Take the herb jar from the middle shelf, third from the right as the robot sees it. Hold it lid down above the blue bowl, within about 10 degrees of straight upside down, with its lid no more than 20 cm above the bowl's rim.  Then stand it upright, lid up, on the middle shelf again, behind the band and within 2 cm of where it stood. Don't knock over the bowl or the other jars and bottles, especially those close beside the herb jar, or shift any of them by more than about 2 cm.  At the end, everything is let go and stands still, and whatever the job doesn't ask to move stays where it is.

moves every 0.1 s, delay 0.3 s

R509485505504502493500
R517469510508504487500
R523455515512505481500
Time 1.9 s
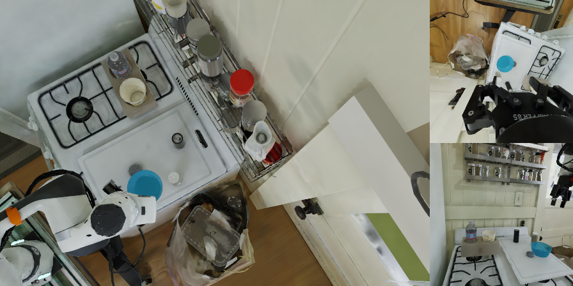C581 R435831263494599516431485570087e328758201

R524446517514506478500
R523443517515507478500
R522445517515508478500
R521448517516508478500
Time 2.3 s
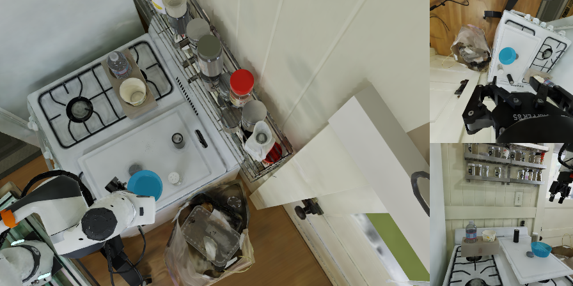C581 R441824266507597522430489571087e327758200

R521451517516507478500
R520452516515507479500
R521453516515507479500
R521452516515507479500
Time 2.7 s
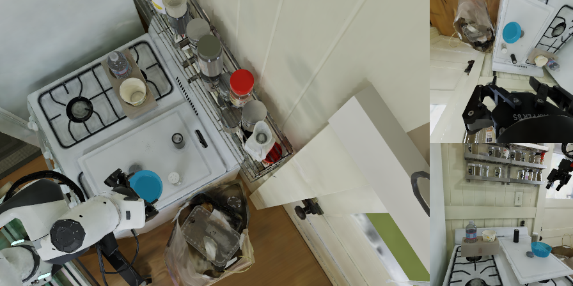C581 R450806271532588534433495574087e321760196

R522452515516507479500
R522452515516507479500
R522452514515507479500
R523452514515507479500
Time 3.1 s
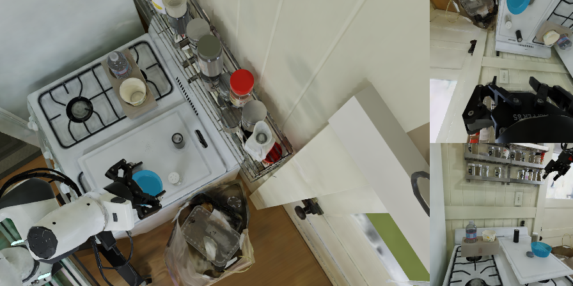C581 R458791277553573544437499578087e319760195

R524453514515507479500
R527453515515507479500
R528454515514507479500
R530454515514507479500
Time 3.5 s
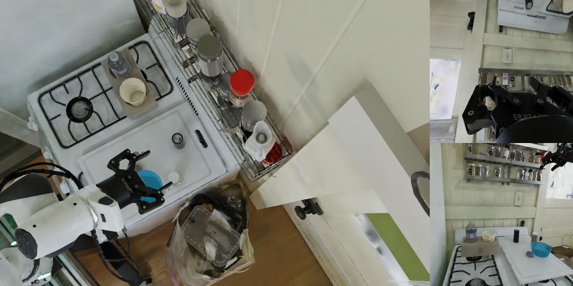C581 R466772282572548550442502582087e319760196

R531452515514508480500
R533449516515508479500
R535447517515507479500
R528463513511505486500
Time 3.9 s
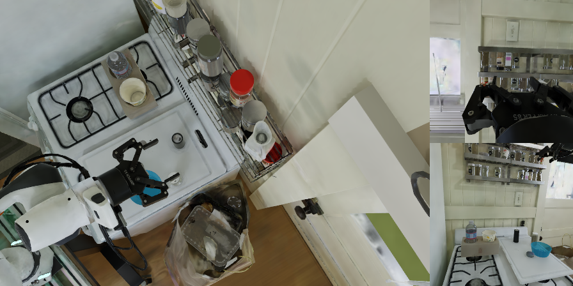C581 R473758286583522550448502585087e324758202

R521478508507503492500
R514488503504502497500
R508491499503502499500
R504492498
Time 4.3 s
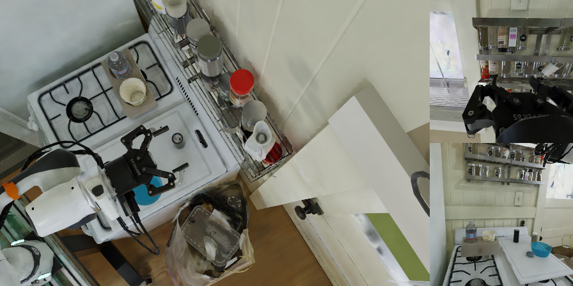C581 R479747291588502548452502588087e330757209

R503494499
R503496500
R503497499
R503497499
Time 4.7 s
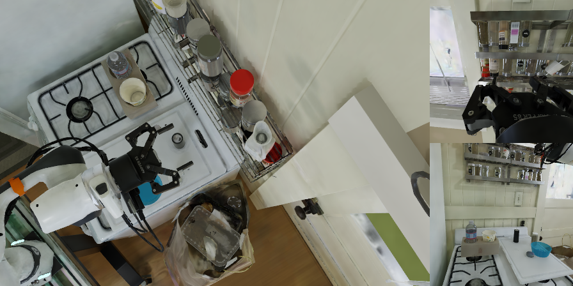C581 R481745291588501547453501588087e332757211

R503497499
R503497499
R503497499
R503497499
R503498499
R503499500
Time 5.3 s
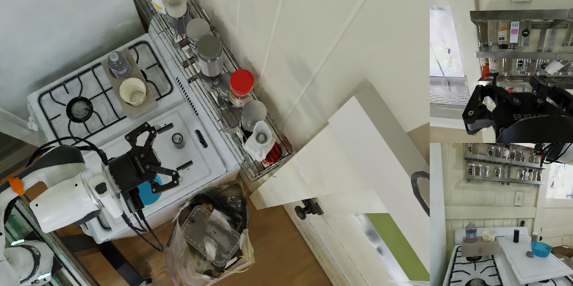C581 R480745291588501547453500588087e332757212

R502500500
hold
hold
hold
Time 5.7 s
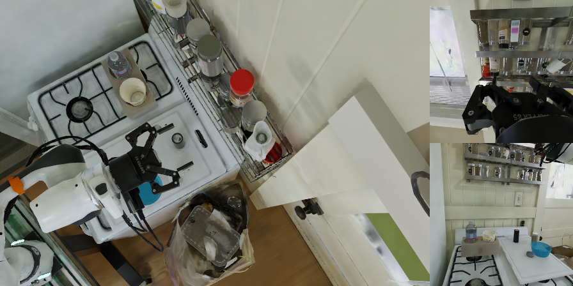C581 R481745290589501546454499589087e333757212

R514501507499500499477
R528503514499500499477
R540505521499500499479
R535504518500500499488
R536502520
R534499520
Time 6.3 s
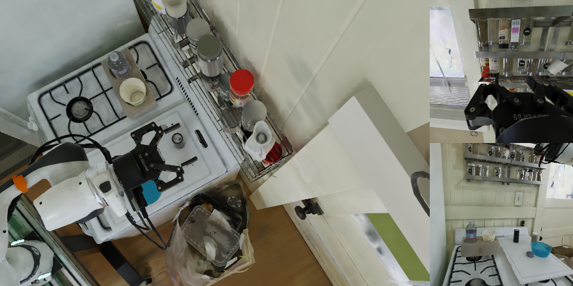C581 R485746292589501546454499589067e336757214

R532497520
R530497519
R524497516
R520497514
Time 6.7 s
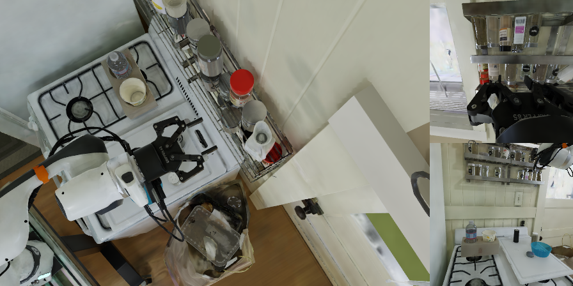C581 R495747297589501545455499589064e346758220

R516497512
R513497511
R511498509
R511498508
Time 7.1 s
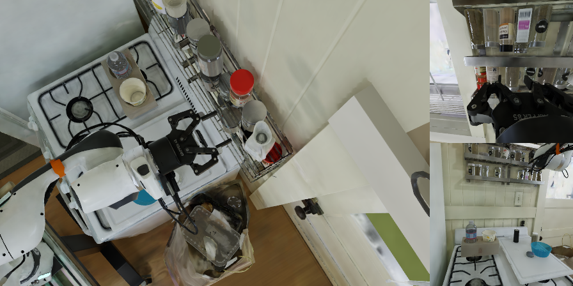C581 R502747300589500545455499589064e352760223

R510499507
R511499507
R509500505
R507500504
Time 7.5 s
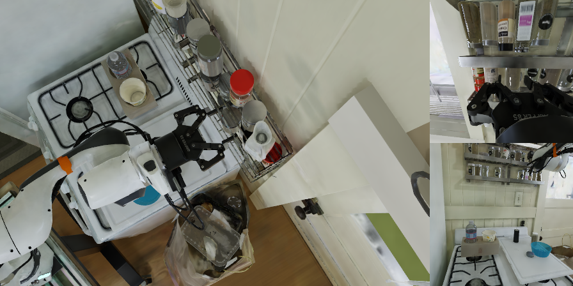C581 R505747302589499546454499589064e355761225

R504501503
R502501502
hold
hold
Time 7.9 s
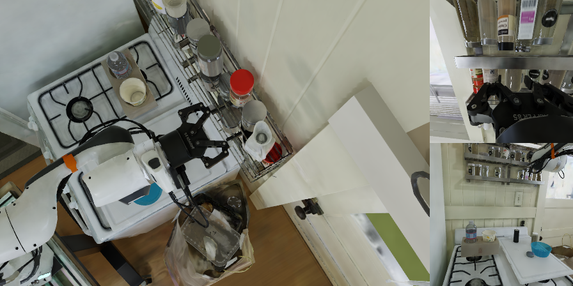C581 R507747304589498546454499589064e357762226

hold
hold
hold
hold
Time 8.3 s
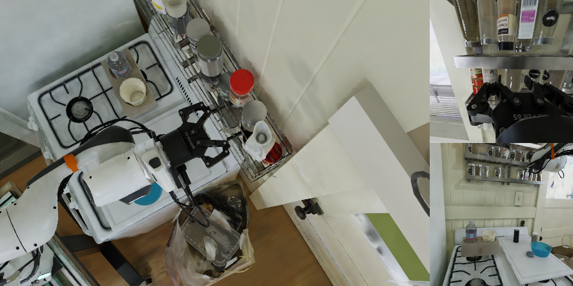C581 R507747304589499546454499589064e358762227

R499500502
R498500502
hold
hold
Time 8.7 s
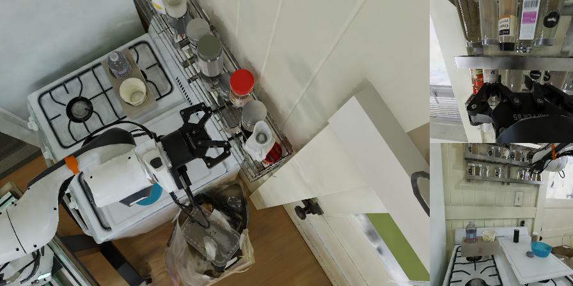C581 R507747304589500546454500589064e358762226

hold
hold
R499500500500500500460
R499500500500500500460
R500500499500500500460
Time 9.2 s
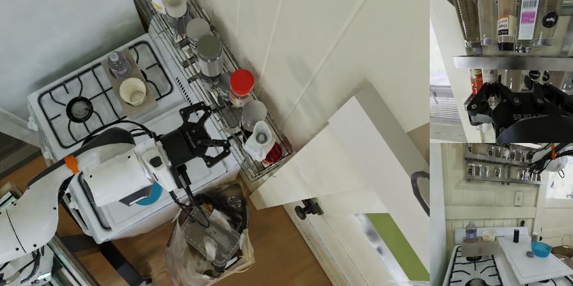C581 R507747304589500546454500589064e358762227

R500500499500500500460
R500500499500500500460
R500500499500500500460
R500500499500500500460
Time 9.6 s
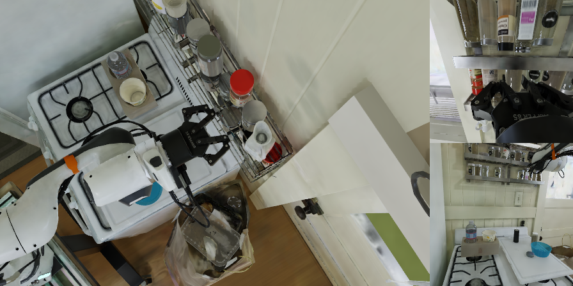C581 R507747304589500546454500589044e358762227

hold
hold
hold
hold
